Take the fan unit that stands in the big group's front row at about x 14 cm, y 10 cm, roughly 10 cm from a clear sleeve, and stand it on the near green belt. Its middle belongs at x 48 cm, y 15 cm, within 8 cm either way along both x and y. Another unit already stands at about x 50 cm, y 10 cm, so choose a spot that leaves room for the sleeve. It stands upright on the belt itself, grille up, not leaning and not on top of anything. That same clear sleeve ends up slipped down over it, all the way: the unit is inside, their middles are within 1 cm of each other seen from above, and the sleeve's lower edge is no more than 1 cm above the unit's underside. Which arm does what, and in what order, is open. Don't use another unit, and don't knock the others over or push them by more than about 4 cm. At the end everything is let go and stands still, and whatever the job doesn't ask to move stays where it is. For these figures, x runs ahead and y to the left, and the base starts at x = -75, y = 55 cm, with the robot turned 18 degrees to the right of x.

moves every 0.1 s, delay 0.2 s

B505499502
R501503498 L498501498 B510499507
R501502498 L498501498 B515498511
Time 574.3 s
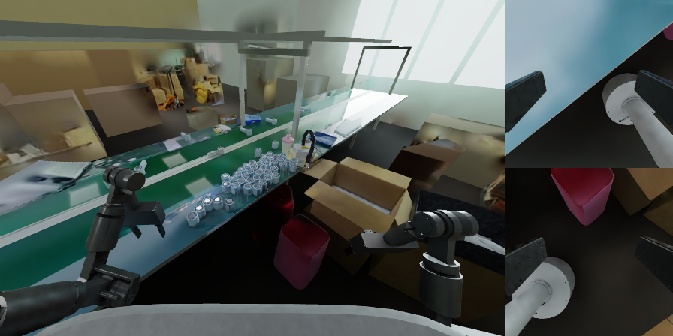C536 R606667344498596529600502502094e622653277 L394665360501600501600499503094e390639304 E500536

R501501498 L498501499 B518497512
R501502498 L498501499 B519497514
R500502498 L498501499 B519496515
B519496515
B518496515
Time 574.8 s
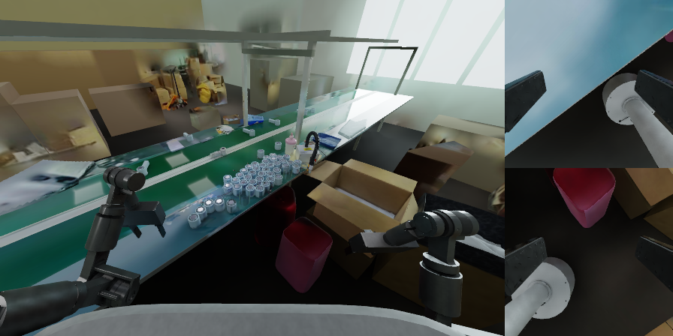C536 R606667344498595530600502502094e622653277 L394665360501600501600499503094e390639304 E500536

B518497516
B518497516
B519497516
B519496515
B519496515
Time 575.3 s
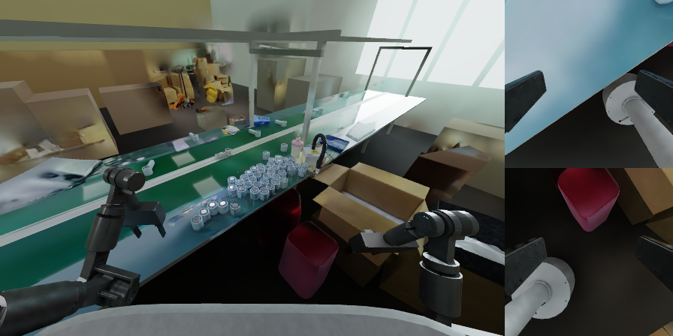C536 R606667344498595530600502502094e622653277 L394665360501600501600499503094e390639304 E500536

B519496515
B518496515
B518497516
B518497516
B519497515
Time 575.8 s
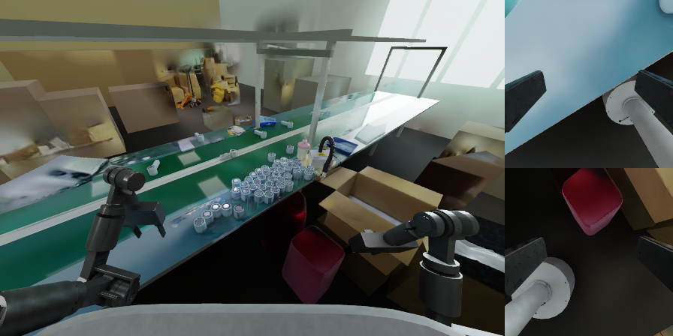C536 R606667344498595530600502502094e622653277 L394665360501600501600499503094e390639304 E500536

B519496515
B519496515
B519496516
B518496516
B518497516
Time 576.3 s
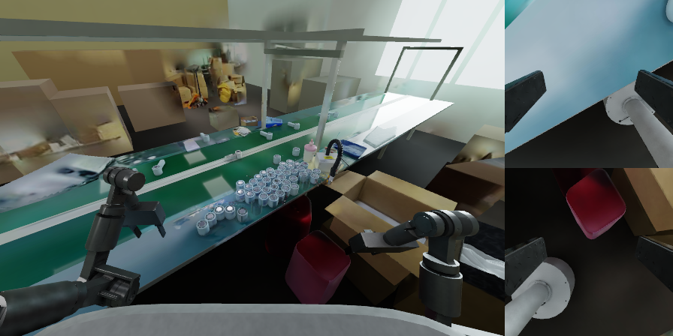C536 R606667344498595530600502502094e622653277 L394665360501600501600499503094e390639304 E500536

B518497515
B518497515
B519497515
B519497515
B519497515
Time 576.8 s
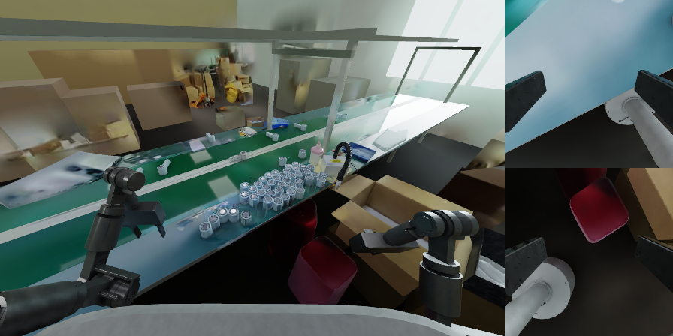C536 R606667344498595530600502502094e622653277 L394665360501600501600499503094e390639304 E500536

B519497516
B519497516
B519497516
B519497515
B518498515
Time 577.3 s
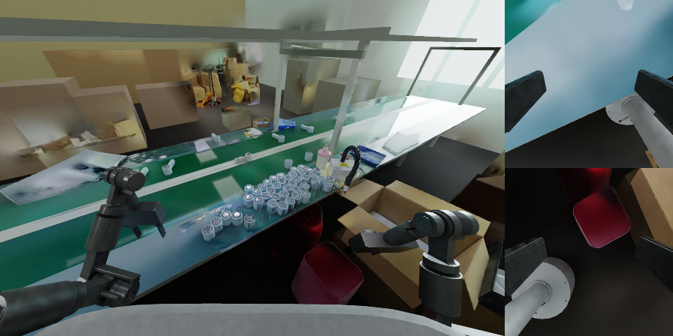C536 R606667344498595530600502502094e622653277 L394665360501600501600499503094e390639304 E500536

B518498515
B518498516
B519498516
B519498516
B519498516
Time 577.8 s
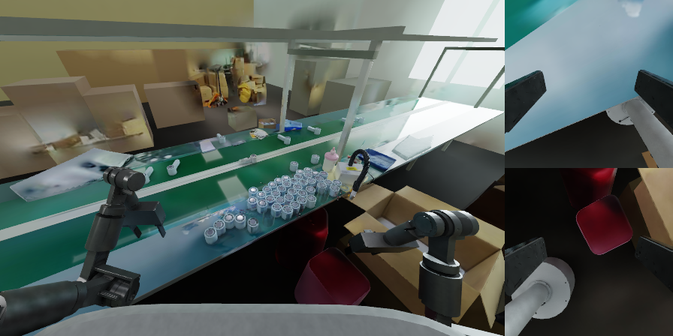C536 R606667344498595530600502502094e622653277 L394665360501600501600499503094e390639304 E500536

B519498515
B519498515
B519498515
B519499515
B519499515
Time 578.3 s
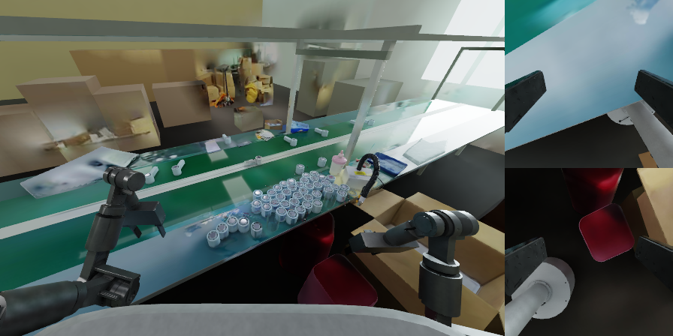C536 R606667344498595530600502502094e622653277 L394665360501600501600499503094e390639304 E500536

B519499515
B519498516
B519498516
B519498515
B519498515
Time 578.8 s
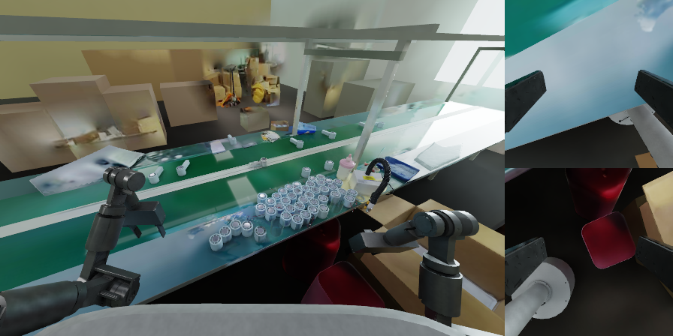C536 R606667344498595530600502502094e622653277 L394665360501600501600499503094e390639304 E500536

B519498515
B519498515
B519498516
B519498516
B519498516
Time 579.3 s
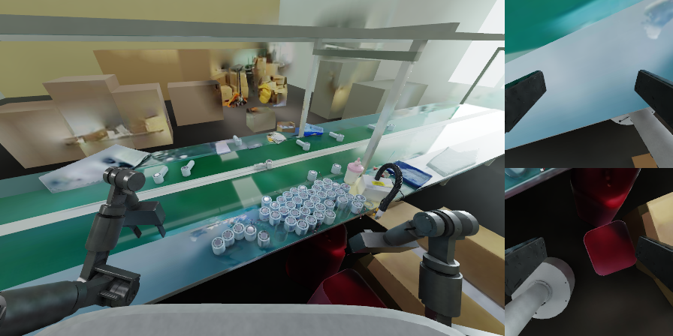C536 R606667344498595530600502502094e622653277 L394665360501600501600499503094e390639304 E500536

B519498515
B519498515
B519498515
B519498515
B519498516
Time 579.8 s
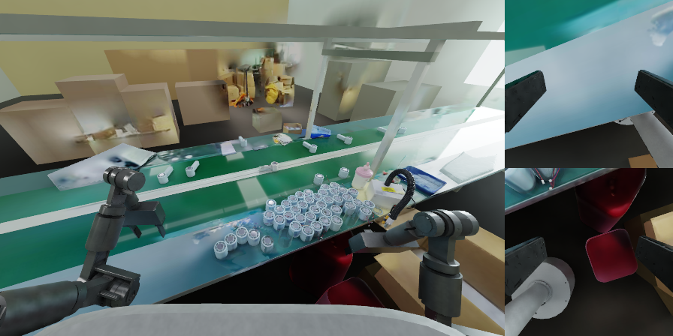C536 R606667344498595530600502502094e622653277 L394665360501600501600499503094e390639304 E500536

B519498516
B519498516
B519498515
B519498515
B519498515
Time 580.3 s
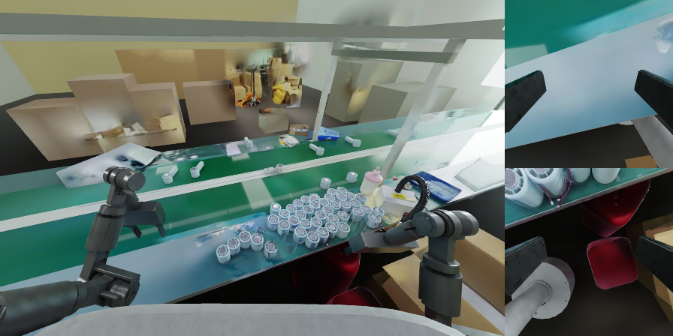C536 R606667344498595530600502502094e622653277 L394665360501600501600499503094e390639304 E500536

B519498515
B519498516
B519498516
B519498516
B519498515
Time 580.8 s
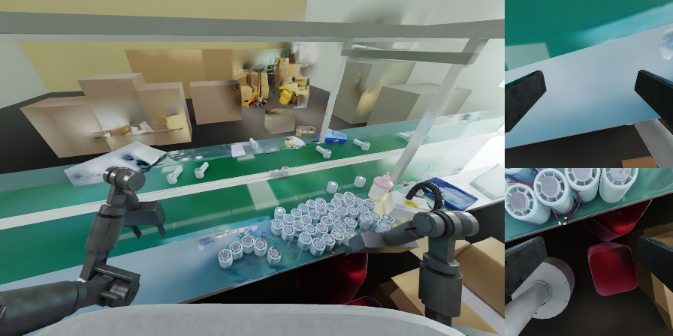C536 R606667344498595530600502502094e622653277 L394665360501600501600499503094e390639304 E500536

B519498515
B519498515
B519498515
B519498516
B519498516
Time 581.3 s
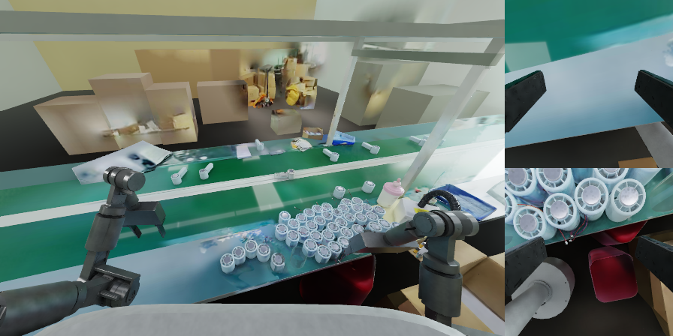C536 R606667344498595530600502502094e622653277 L394665360501600501600499503094e390639304 E500536

B519498515
B519498515
B519498515
B519498515
B519498516
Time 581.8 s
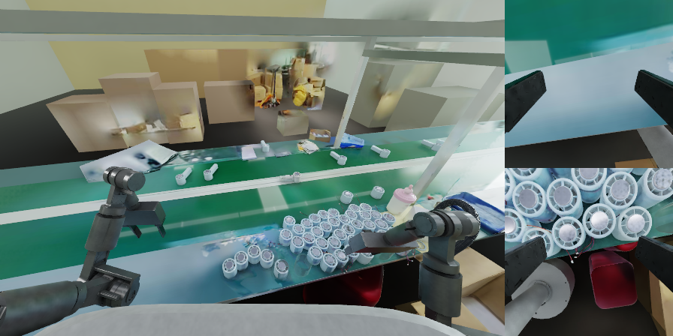C536 R606667344498595530600502502094e622653277 L394665360501600501600499503094e390639304 E500536

B519498516
B519498516
B519498515
B519498515
B519498515
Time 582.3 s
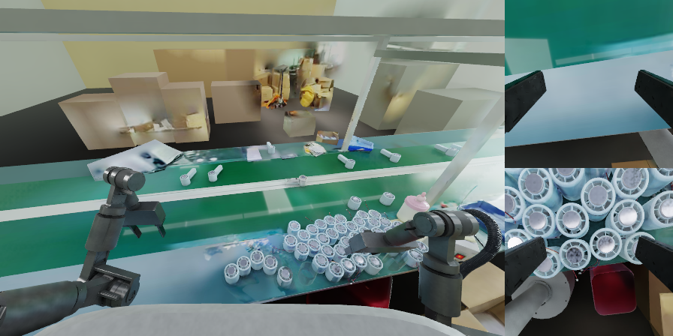C536 R606667344498595530600502502094e622653277 L394665360501600501600499503094e390639304 E500536

B519498515
B519498516
B519497516
B519497516
B519497515
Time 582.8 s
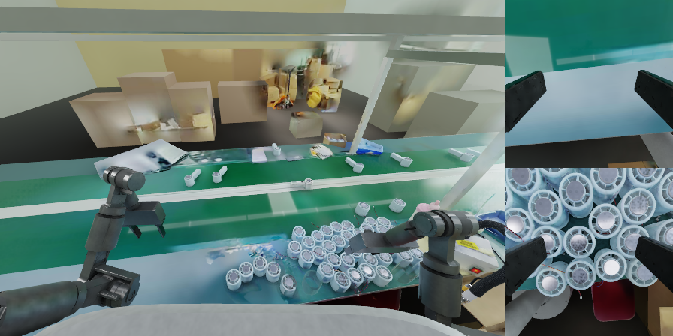C536 R606667344498595530600502502094e622653277 L394665360501600501600499503094e390639304 E500536

B519498515
B519498515
B519498515
B519498516
B519498516
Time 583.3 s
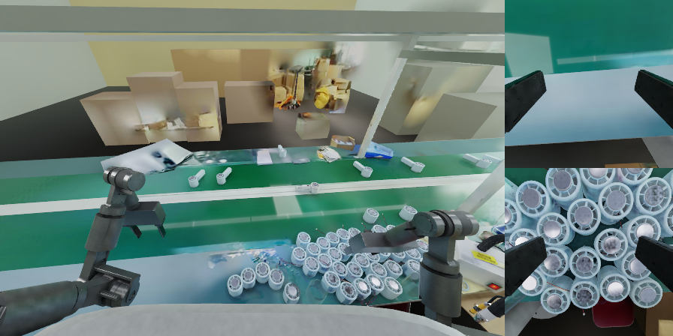C536 R606667344498595530600502502094e622653277 L394665360501600501600499503094e390639304 E500536

B519498516
B519498515
B519497515
B514498511
B509499507
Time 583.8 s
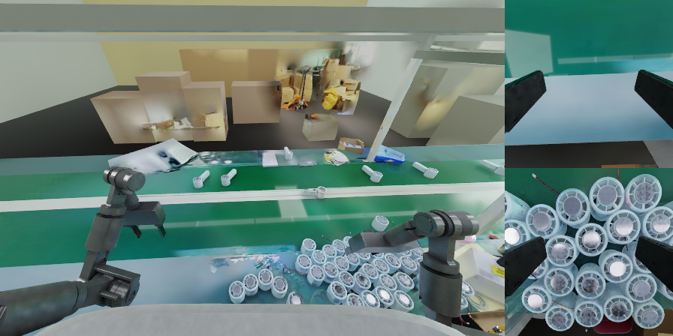C536 R606667344498595530600502502094e622653277 L394665360501600501600499503094e390639304 E500536

hold
hold
hold
hold
hold
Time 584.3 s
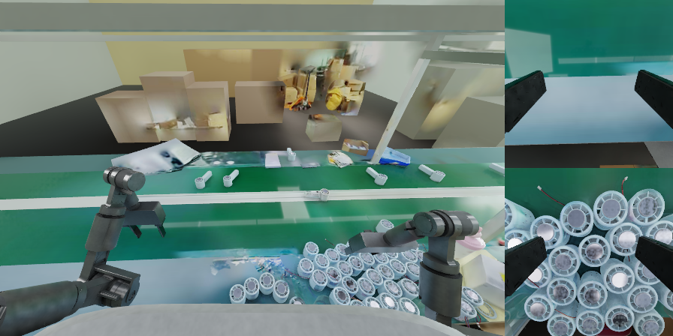C536 R606667344498595530600502502094e623652277 L394665360501600501600499503094e390639304 E500536

R505500493499498500500
R510500487497496499500
R519501475495491498493
R526501465493488498493
R532501457491487497492
R535501453491485497493e549488474
R535501453491485497492e553484469
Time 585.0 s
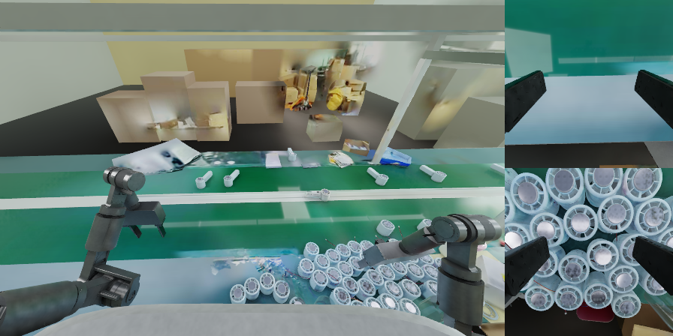C536 R615668331497598520599500517086e633651272 L394665360501600501600499503094e390639304 E500536

R537501452491484497494
R532506458492486497494
R527510464493489497495
R515513480496494499500e527486471
R504516493e519489479
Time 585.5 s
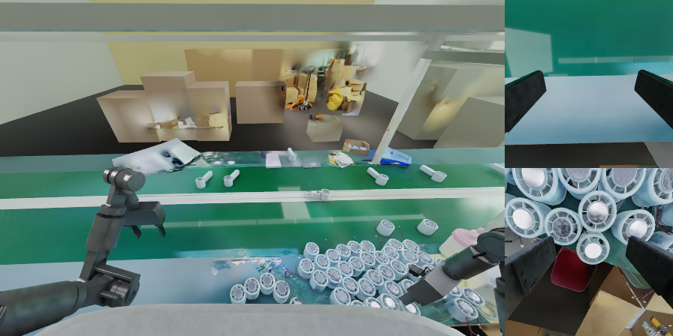C536 R633670307499600503590499544073e654645256 L394665360501600501600499503094e390639304 E500536

R502509497
R501502499
hold
hold
R500507501499498499500
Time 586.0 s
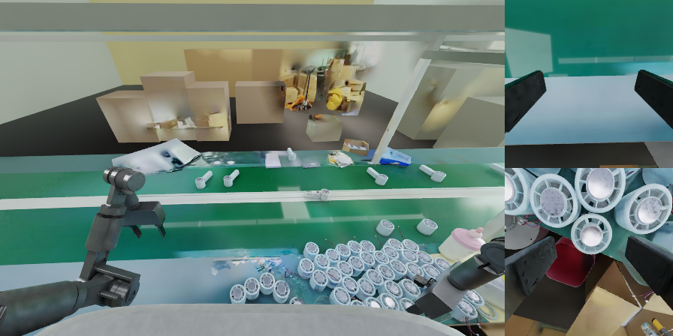C536 R636674303500600501588500547072e661641247 L394665360501600501600499503094e390639304 E500536

R500514502499496499500
R500516501
R500517500
R500518500
R500518499e502498488
R500515499500500500495e503498490
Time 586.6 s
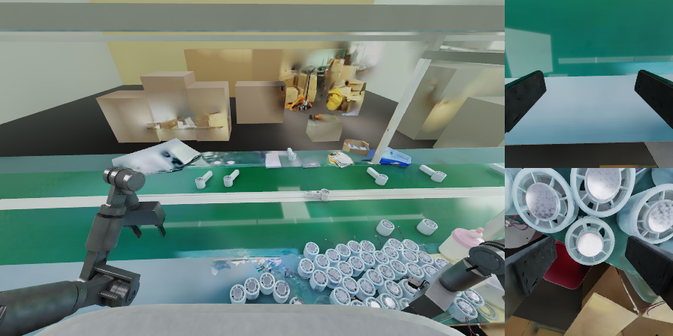C536 R636680304501600501587499550072e661642244 L394665360501600501600499503094e390639304 E500536

R500513500500500500495
R500508500500500500492
R500502499500500500492
R500500500500500500492
R500500500500500500492
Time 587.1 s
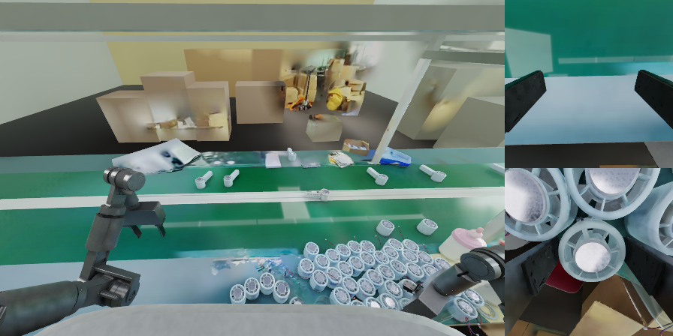C536 R635688304500600501587499550062e661642240 L394665360501600501600499503094e390639304 E500536

R500500500500500500492
R500500500500500500492
R500500500500500500495
R500492500500500500495
R500484500500500500506
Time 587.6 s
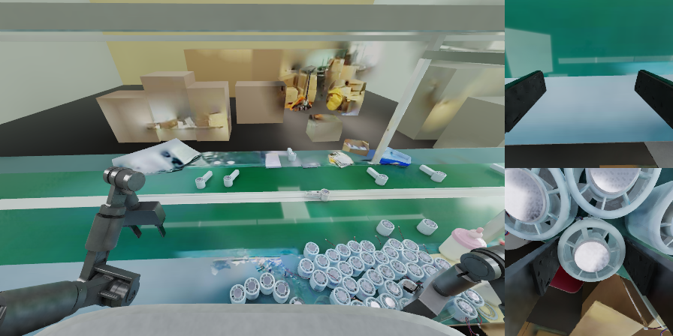C536 R635688304500600501587499550056e661642239 L394665360501600501600499503094e390639304 E500536

R500473501
R500466501
R501461505
R501458510
R503469531500503500500e507486548
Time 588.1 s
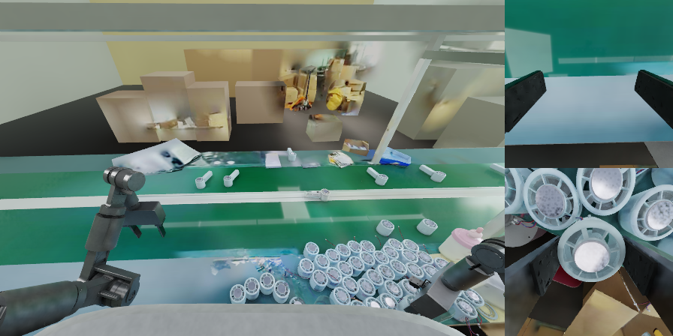C536 R635678304500600500587500550056e662641246 L394665360501600501600499503094e390639304 E500536

R505481549501505500500e506483550
R506489558501505500500
R506497560500505500500
R505498561501506500500
R505498560501506500500
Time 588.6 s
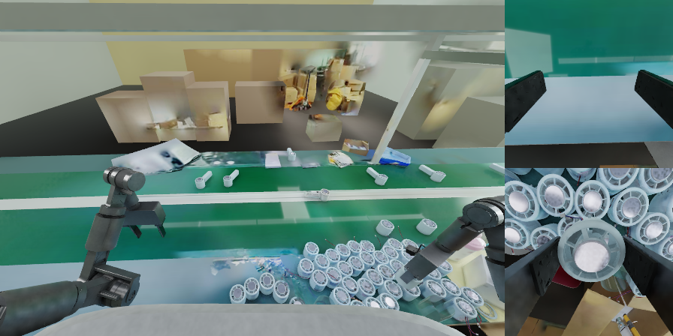C536 R638664325500600500590500544056e663634272 L394665360501600501600499503094e390639304 E500536

R505498560501505500500e492483540
R505498560500506500500e490481541
R506498560500506500500
R505498561501506500500
R504505556501505500500
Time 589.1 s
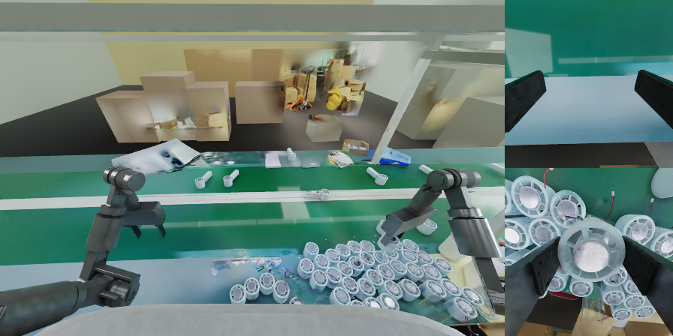C536 R641664357500600500594500533056e657626294 L394665360501600501600499503094e390639304 E500536

R504511553500504500500
R502522537500503500500
R501531522501502500500
R501527509e486508502
R499518503e488509500
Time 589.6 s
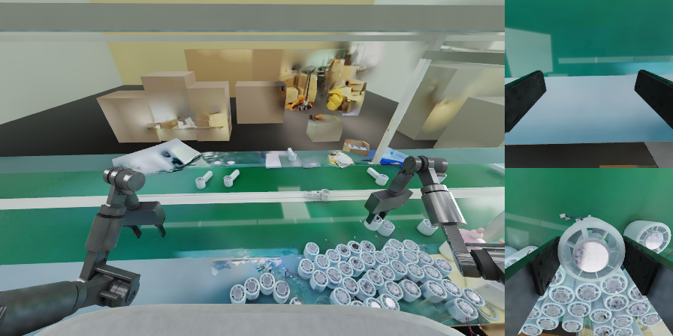C536 R643670383500600502597500526056e648618310 L394665360501600501600499503094e390639304 E500536

R499510500
R500502500
hold
hold
R500508500
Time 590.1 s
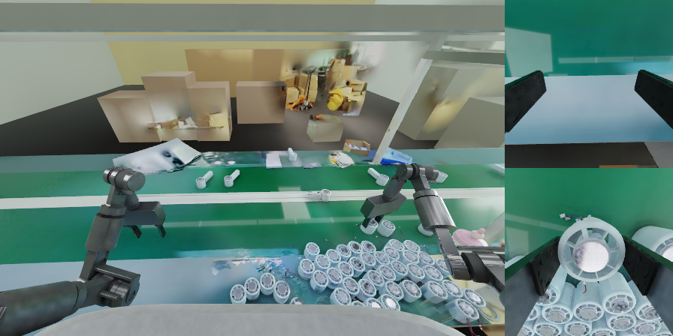C536 R643678384500600501597500525056e644621310 L394665360501600501600499503094e390639304 E500536

R500515500
R500517500
R500517500
R500513499
R499510499
R499506500500500500521
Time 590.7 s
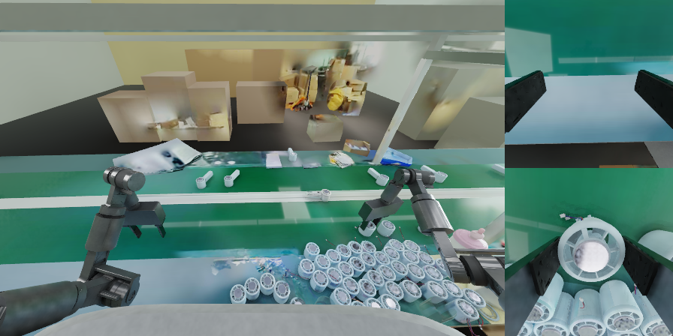C536 R643685385500600502597500525056e643623309 L394665360501600501600499503094e390639304 E500536

R500502500500500500521
R500500500500500500506
hold
hold
hold
